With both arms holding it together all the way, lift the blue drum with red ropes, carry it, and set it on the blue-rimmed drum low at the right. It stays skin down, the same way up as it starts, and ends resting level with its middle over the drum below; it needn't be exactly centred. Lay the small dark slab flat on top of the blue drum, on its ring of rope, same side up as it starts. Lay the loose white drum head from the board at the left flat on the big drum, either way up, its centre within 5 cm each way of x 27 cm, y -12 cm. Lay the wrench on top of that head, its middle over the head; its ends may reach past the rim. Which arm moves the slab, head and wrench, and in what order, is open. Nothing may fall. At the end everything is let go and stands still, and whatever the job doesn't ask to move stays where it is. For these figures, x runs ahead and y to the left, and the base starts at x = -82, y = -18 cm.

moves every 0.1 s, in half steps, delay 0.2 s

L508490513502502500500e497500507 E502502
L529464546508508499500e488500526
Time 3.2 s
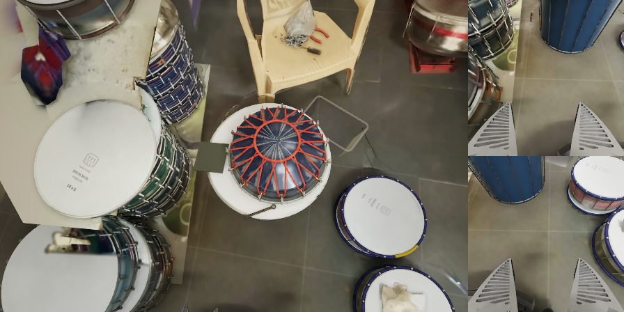C571 R550826174505588547599501487119e523718061 L442822196509587549599498484120e411718080 E500536

L558426588516518498500e474498555
L579388619522526497500e460492581
L595362629524534498500e450482605
L602348622527540504500e444468620
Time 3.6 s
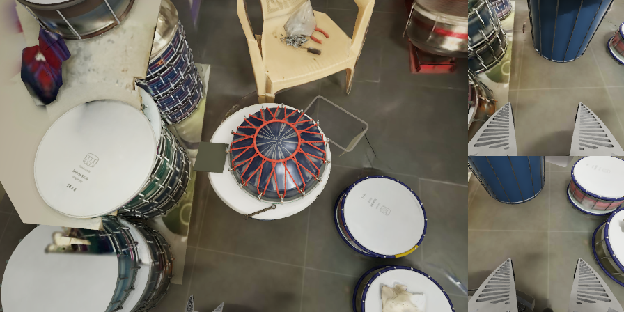C571 R550826174505588547599501487119e523718061 L452812207516583554597497475120e408717087 E500536

L599346600526544508500e437450629
L582362570521546515500e431430632
L547386543518544522500e431412628
L507414521513540528500e429394614
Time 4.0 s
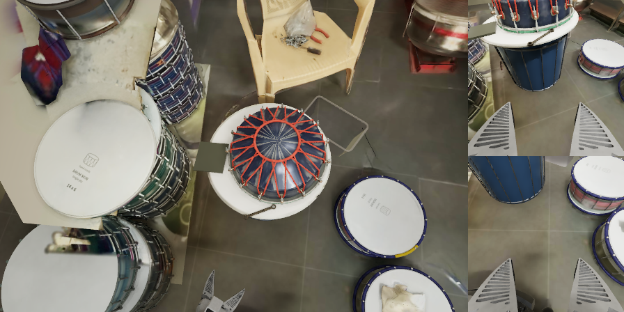C571 R550826174505588547599501487119e523718061 L476784225533574558585504447120e397710110 E500536

L462444502506536536500e433382600
L414466493500528538500e433374579
L377480487496518539500e436372557
L352488483494510537500e443378537
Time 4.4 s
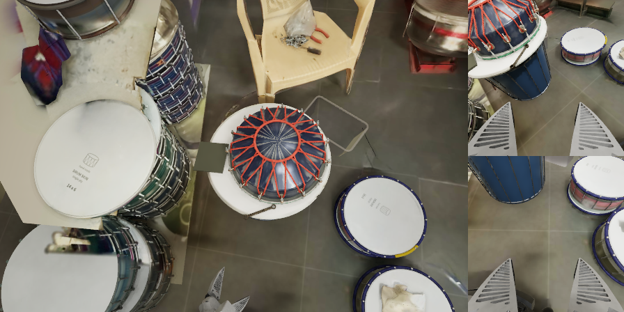C571 R550827174505588547599501487119e523718061 L479772222535579550563520425120e384690131 E500536

L341488480491504536500e448388518
L345486478490498530500e456402505
L367484476492496524500e465420497
L396486482493494517500e475440494
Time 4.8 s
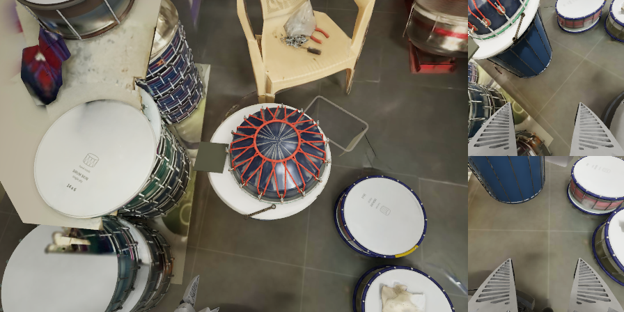C571 R550827174505588547599501487119e523718061 L453773214518589541551528418120e373668138 E500536

L438488489496496511500e487466496
L474490500e493486497
L493498497
L497500496
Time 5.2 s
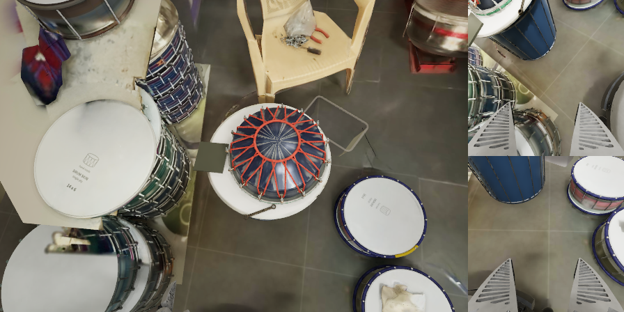C571 R550827174505588547599501487119e523718061 L435771211507592538550529419120e368657138 E500536

L497500496
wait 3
R493494509e500500502
R477480534505496503500e504502512
R450462569509492505500e508504523
R426440599513488506500e514504538
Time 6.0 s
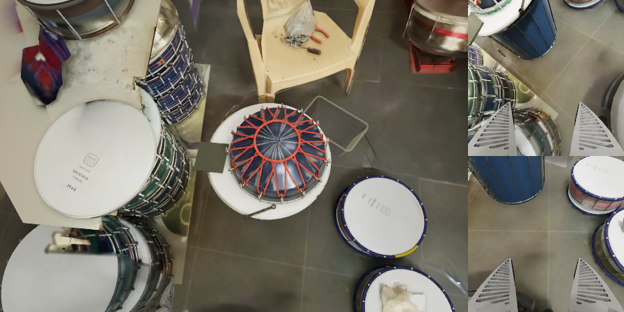C571 R549826175505588547599502487119e523718062 L435771210507593537550529418120e368657137 E500536

R407420620515484508500e518504552
R393402630518480509500e524504563
R377386633517476507500e528500573
R369376624517474505500e533496580
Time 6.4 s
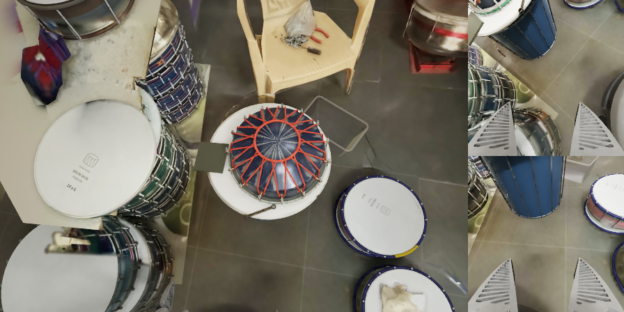C571 R528810199492582556600510500119e527718072 L435771210507593537550529418120e368657137 E500536

R365372608516470501500e538492585
R368376585514466498500e540486591
R378384560511464492500e545478594
R394398537510464486500e549470596
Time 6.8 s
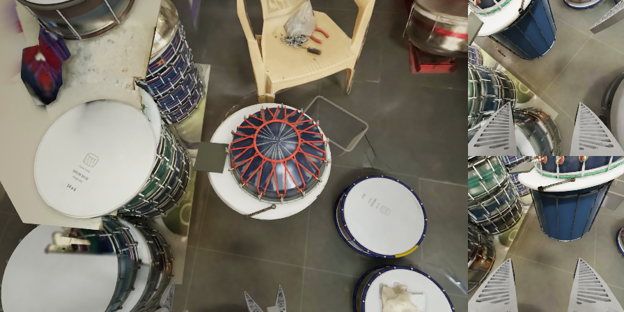C571 R500789217478576561597513520119e532717086 L435771210507593537550529418120e368657137 E500536

R418416517507464481500e551462593
R448434502504464475500e553454593
R480452491502466471500e555446591
R514470484499470468500e558440584
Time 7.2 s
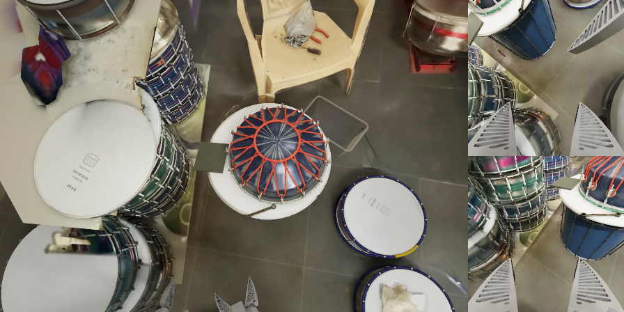C571 R474771219468577554587502549119e543710106 L435771210507593537550529418120e368657137 E500536

R544482481498474464500e557434578
R573488485498480460500e555430570
R595490487498484460500e552428563
R610488491496488462500e551428553
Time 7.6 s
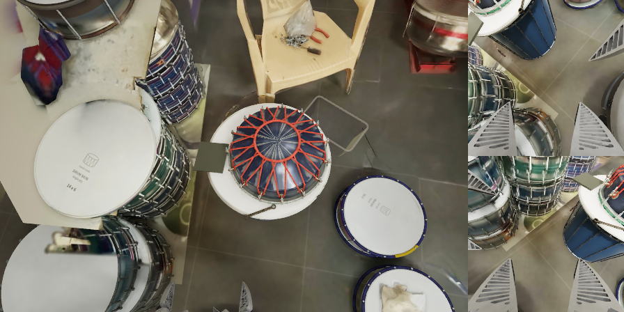C571 R479769211477586545574485566119e553698121 L435771210507593537550529418120e368657137 E500536

R618486492494490464500e547430543
R619482496495494466500e544434536
R615482496495496470500e539438526
R603478498498498474500e533446519
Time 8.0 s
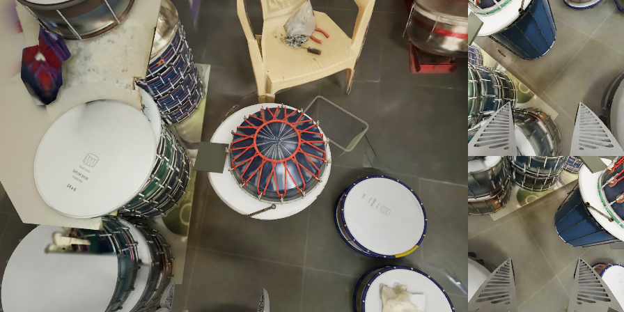C571 R497769207494592540564473572119e562687129 L435771210507593537550529418120e368657137 E500536

R585480497497500480500e526456514
R561482499498500486500e520468509
R538488500498500490500e511482504
R518496499e504492501
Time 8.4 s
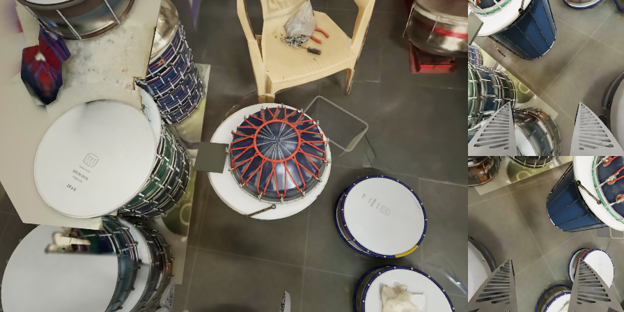C571 R517766206509593537557465574119e568677133 L435771210507593537550529418120e368657137 E500536

R506500497
R501502496
R501502496
R501502496
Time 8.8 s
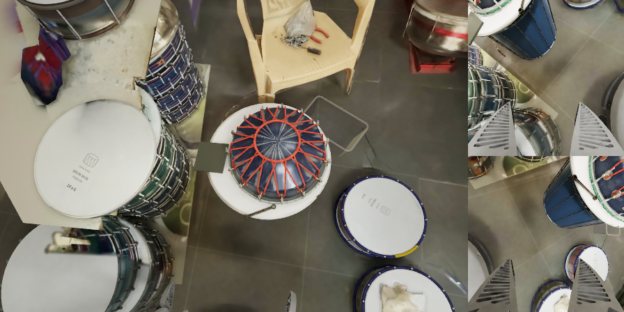C571 R519765206511592536557464574119e569675134 L435771210507593537550529418120e368657138 E500536

hold
B504502498
B509504496
B514505495
B517507494
B519508494
B520508493
B520508493
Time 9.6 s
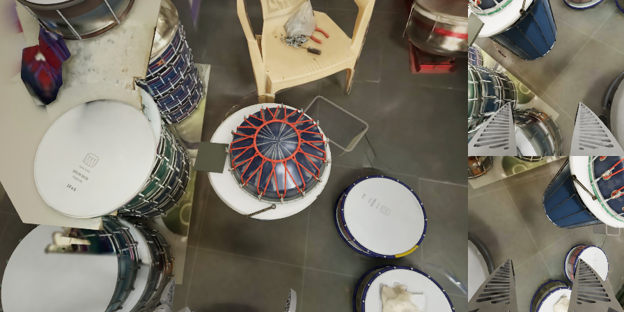C571 R520765208512592536557464574119e569675137 L435771214507593537549529418120e368657141 E500536

B520508493
B520508493
B520508494
B520509494
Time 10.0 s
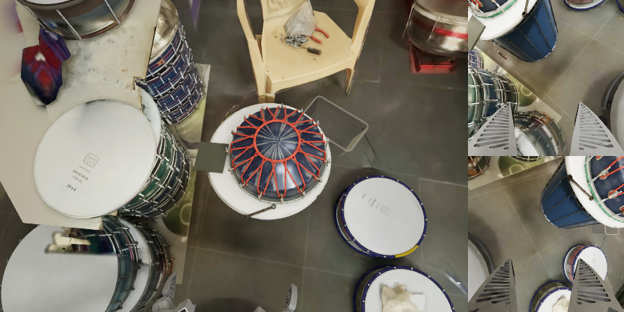C571 R521765212512592536558464573119e568675140 L436771219507593537548529417120e368657148 E500536

B520509494
B520509493
B520509493
B520508493
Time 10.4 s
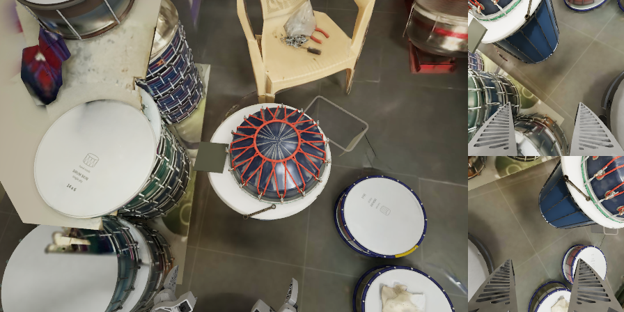C571 R521765217513592536559464572119e568675144 L437771224508593537547529417120e368657154 E500536

B520508493
B520508494
B520508494
B520509493
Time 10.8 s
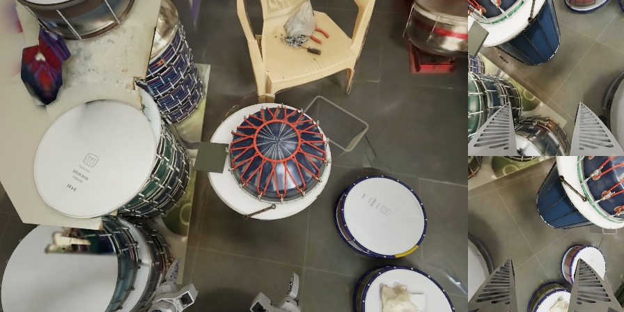C571 R522765220513592536560464572119e568675147 L438771229508593537546529416120e368657160 E500536

B520509493
B520509493
B520509493
B520508494
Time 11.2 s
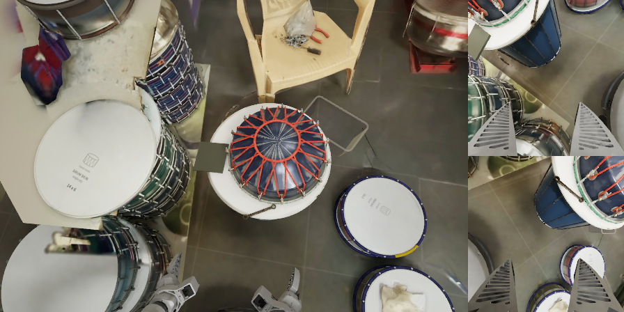C571 R523765225514592535561464571119e568675151 L439771235509593537545529416120e368657166 E500536

B520508494
B520508494
B520508493
B520509493
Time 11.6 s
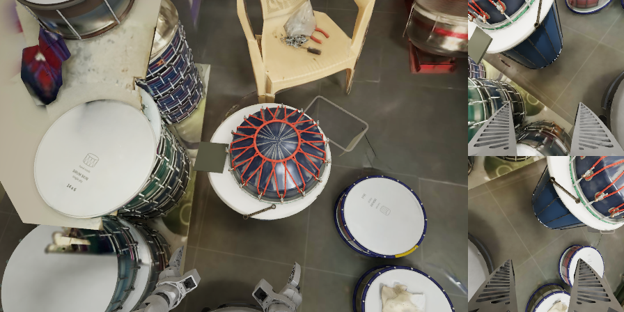C571 R524765229514592535562464570119e568675154 L440771240509593537544529415120e368657172 E500536

B520509493
B519509493
B519509493
B519508494
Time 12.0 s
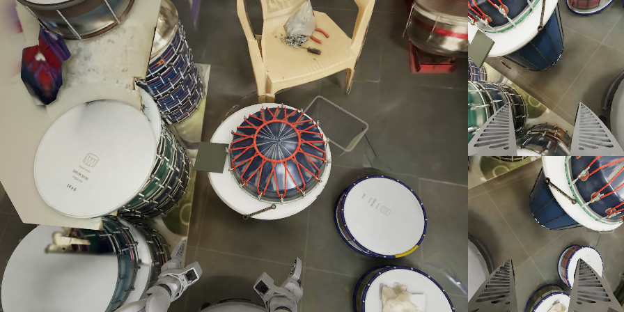C571 R525765234515592535563464569119e568675158 L441771246510593536542529414120e369657179 E500536

B520508494
B520508494
B520509493
B520509493
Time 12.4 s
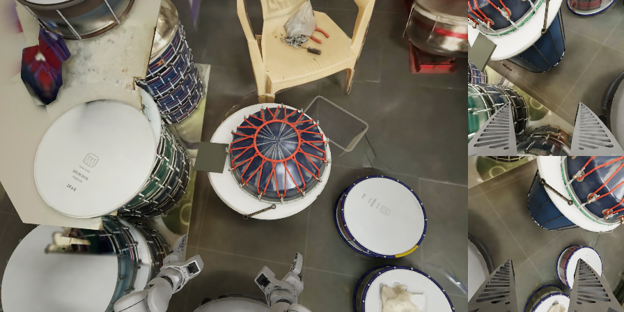C571 R526765238515592535564464568119e568675162 L443771251510593536541529414120e369657186 E500536

B520509493
B520509493
B520508493
B520508493
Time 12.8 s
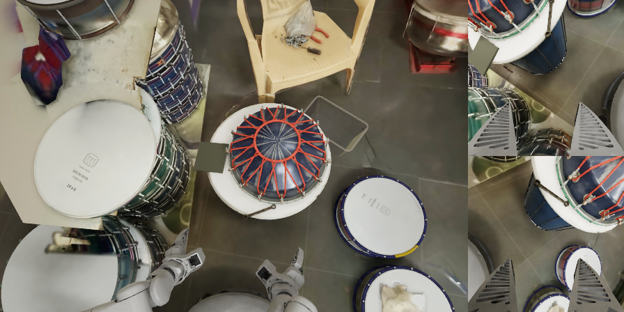C571 R527765241516592535564464567119e568675165 L444771256511593536540529413120e369657191 E500536

B520508494
B520508494
B520509494
B520509493
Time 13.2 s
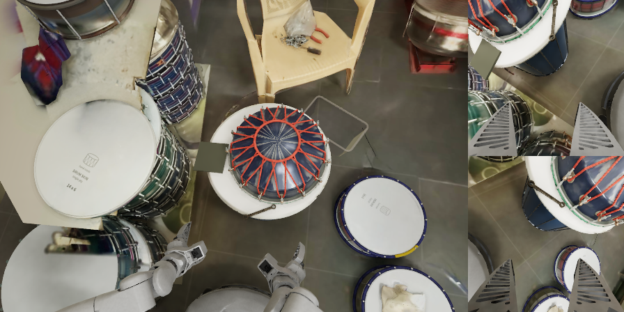C571 R529765246516592534565464566119e568675169 L446771262511593536539529413120e370657198 E500536

B520509493
B520509493
B520509493
B519508493
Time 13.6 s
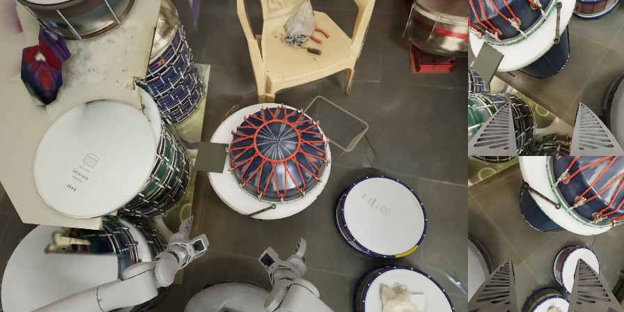C571 R530765250517592534566464566119e569675172 L447771267512593536538529412120e371657204 E500536

B519508493
B519508494
B520509494
B520509494
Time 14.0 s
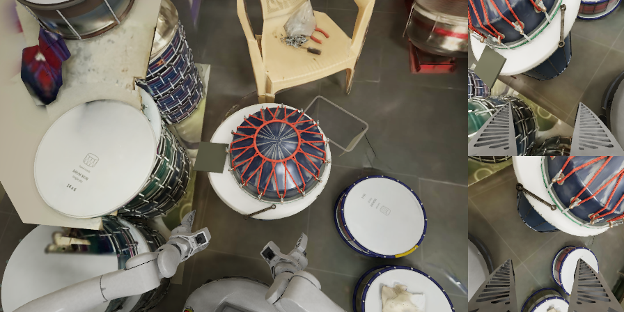C571 R532765254517592534567464565119e569675176 L449771272512593536537529412120e371657211 E500536

B520509493
B520509493
B520508493
B520508493
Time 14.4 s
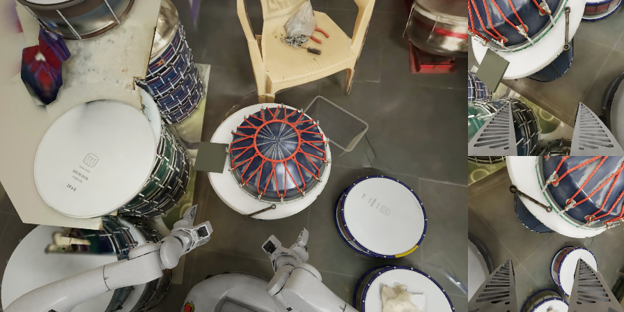C571 R533765259518592534568464564119e569675180 L450771278513593535535529411120e372657217 E500536

B520508494
B520509494
B520509493
B519509493
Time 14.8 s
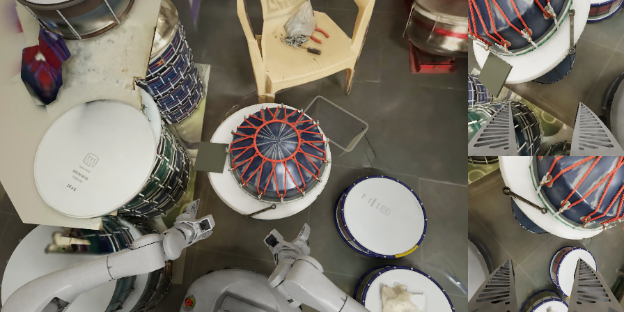C571 R534765262518592534569464563119e570675183 L452771282513593535534529411120e373657223 E500536

B519509493
B519509494
B520508494
B520508494
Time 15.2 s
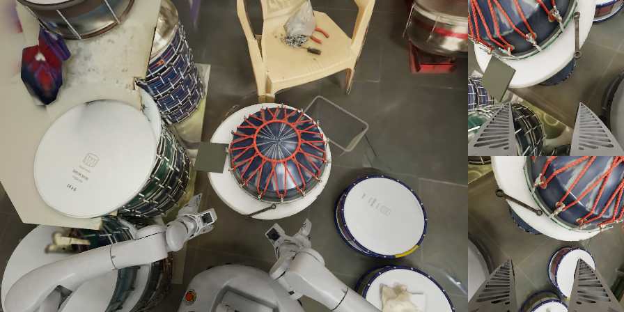C571 R536765266518592533570464562119e570675187 L453771287514593535533529410120e374657229 E500536

B520508493
B520509493
B520509493
B520509493
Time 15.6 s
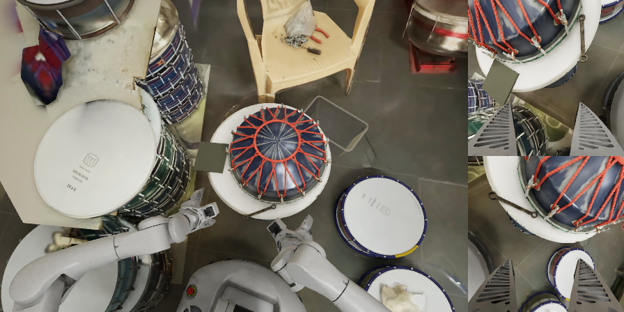C571 R537765271519592533571464561119e571675191 L456771293514593535532529410120e375657236 E500536

B520509493
B519509494
B519508494
B519508494
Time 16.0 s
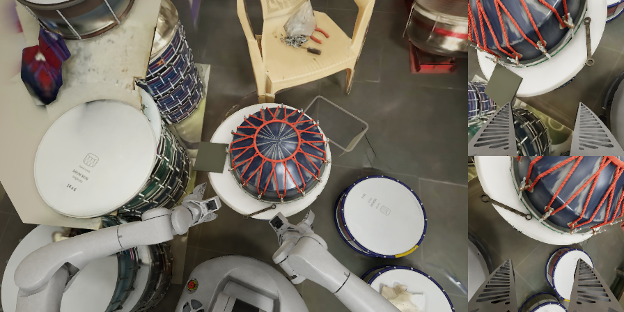C571 R539765274519592533571464560119e571675194 L457771298515593535531529409120e376657241 E500536

B519508493
B520508493
B520509493
B520509493
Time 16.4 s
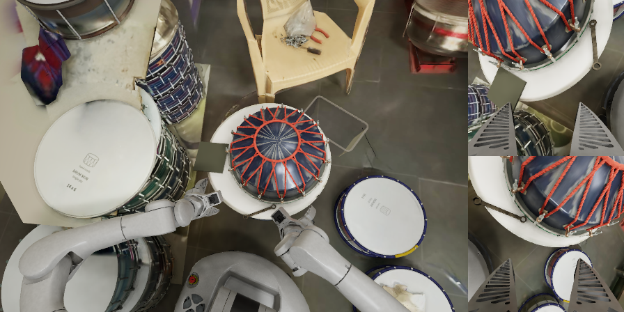C571 R541765279520592532572464559119e572675198 L459771303515593534529529409120e377657248 E500536

B520509493
B520509493
B520509493
B520509494
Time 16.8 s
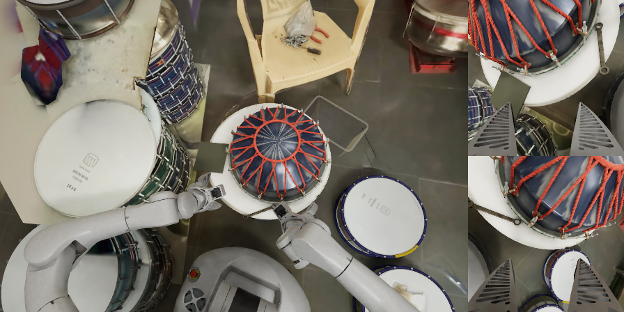C571 R542765283520592532573464558119e572675201 L462771308516593534528529409120e379657255 E500536

B519509494
B519508494
B519508493
B519508493
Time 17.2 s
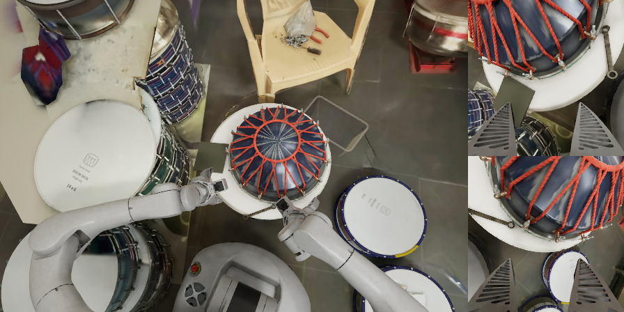C571 R544765286521592532574464557119e573675205 L463771313516593534527529408120e380657260 E500536

B520508493
B520509493
B520509493
B520509493
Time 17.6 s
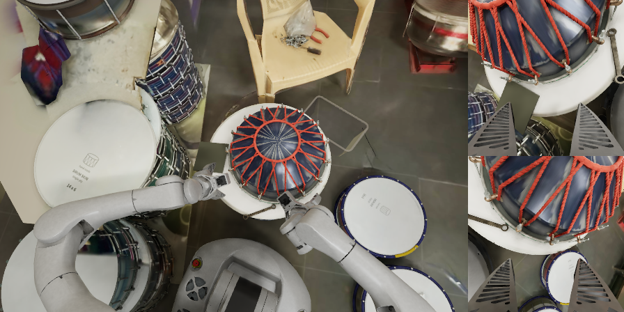C571 R546765290521592532575464556119e574675208 L466771318517593534526529408120e382657267 E500536

B520509494
B519509494
B519509494
B515507495
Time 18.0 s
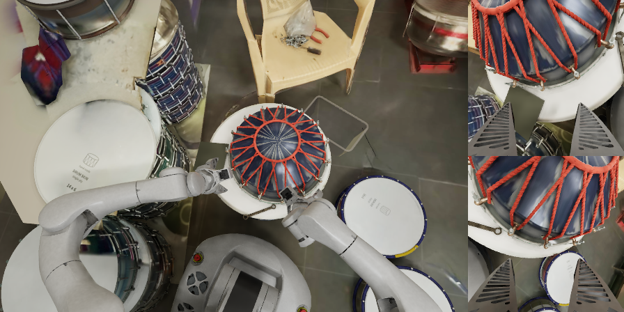C571 R548765295521592531575464555119e574675212 L468771323517593534524529407120e383657273 E500536

B510505497
B506503498
hold
hold
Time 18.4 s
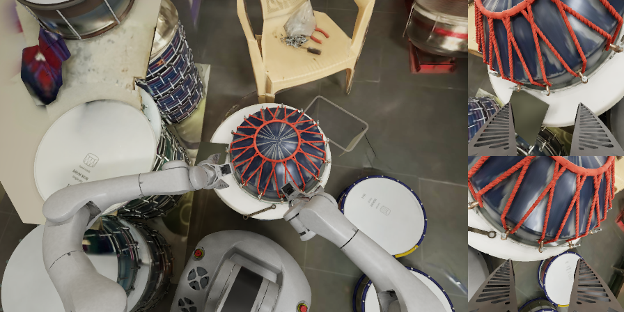C571 R549765297522592531576464554119e575675214 L469771327517593533524529407120e384657277 E500536

hold
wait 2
R498508510500500500460 L508508507500500500460
R498514519501500502460 L513514514500500500460
R496516520501500502460e500480513 L518512518500500500460
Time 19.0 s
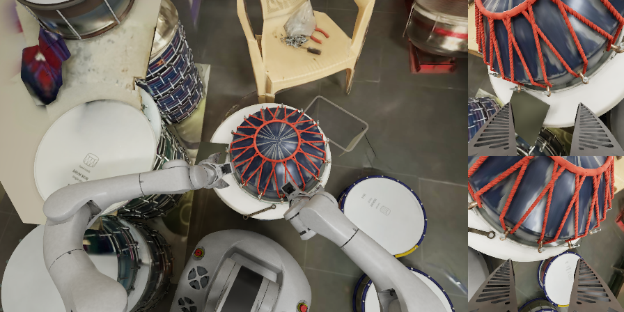C571 R549766298522592531576464554099e575675215 L470772327517593533523529407099e385657278 E500536

R494518516500500500469e502472517 L520510517502500499469
R500500531504502500479 L519508515502500499480e519492515
R498498528 L515508513e516486514
R498508514 L519496522
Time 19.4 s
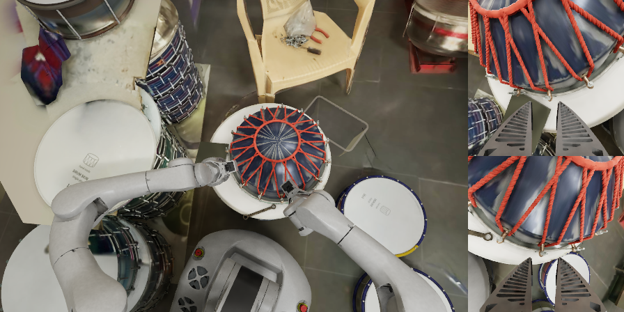C571 R549769301522593531576464554043e574672217 L472776328516593532523528407043e388659280 E500536

R495512509e504470513 L515504513
R496514506e505464515 L509510505
R498494523 L509510505
R497498517 L509512505
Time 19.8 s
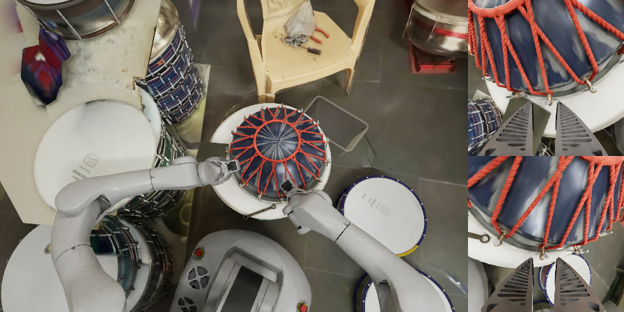C571 R549773301522593531576464554043e574670219 L474776331517593533524529407044e391658281 E500536

R497508508 L506512504e509490509
R496508506e501480511 L505510502e509486509
R495508504e501476511 L512494514
R494496516 L509498509
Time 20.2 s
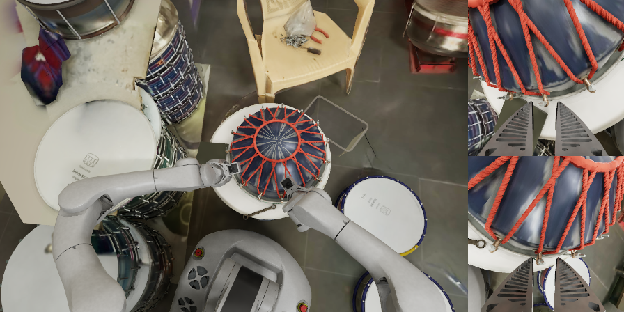C571 R549775302522593530576464554043e574668220 L474780330516593533523529407044e392658282 E500536

R496500511 L507506501
R497504504 L507506501
R498504505 L505506502
R498506505e497486508 L505506502
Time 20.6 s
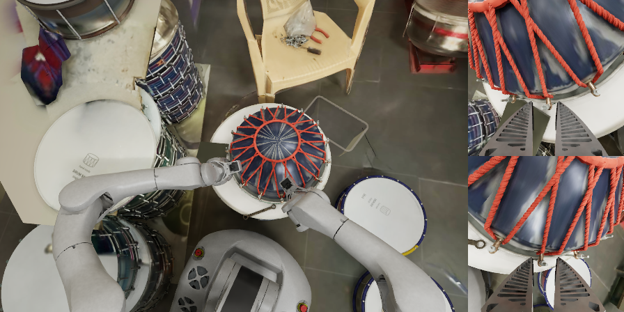C571 R549775303522592531576464554043e574666221 L475780331517593533523529407044e393658283 E500536

R497506504e497484508 L505506502e505490506
R495496512 L505506502e507488505
R495500509 L511494513
R495504504 L508498507
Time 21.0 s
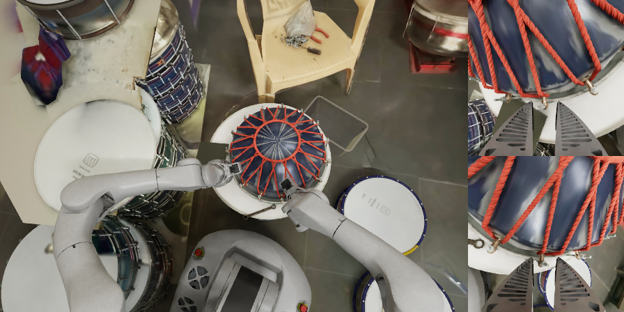C571 R549776303522592531576464554043e574664222 L475782330516593533523529407044e394658283 E500536

R495504504 L505504502
R497506504 L505504502
R497506504 L505504502
R496508502 L505504502
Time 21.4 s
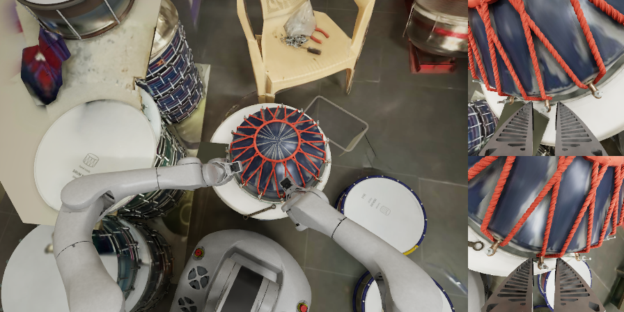C571 R549777304522592532576464553043e574664222 L476782331517593533523529407044e395657284 E500536

R496506502500498500496 L505504502499500498496
R496504500e498492505 L503502501
R496502502
R495496507 L502500504
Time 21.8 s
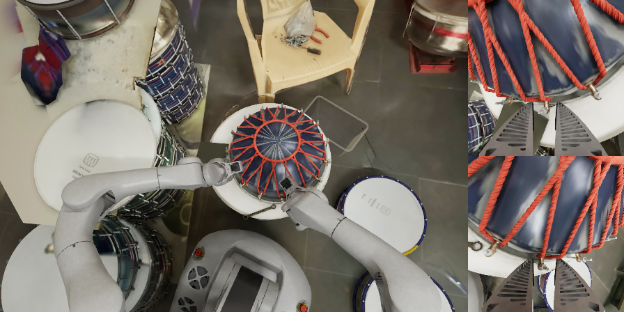C571 R549778304522592531576464554041e573664222 L476783331517593532524528407041e395657284 E500536

R495496504 L504500503
R497498504
R499498503500500500460 L501500502502500499460
R498498501500500500460 L501500502502500499460
